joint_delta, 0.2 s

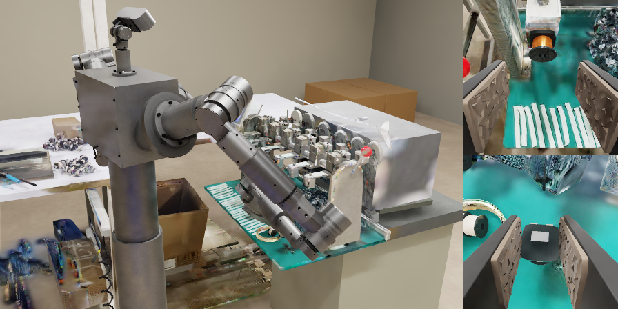R joints 118 -74 -138 -110 1 72 69, 396 -200 67, 70 12 -71, 17 -99 -1, 24. L joints 73 108 -77 -118 6 84 -20, 513 291 255, 69 -15 -71, -21 -98 1, 46. Camera -563 -1214 843, 55 76 -34, 81 -59 0

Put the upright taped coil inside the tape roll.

R501487499507493504494476 L500500500500500500500499
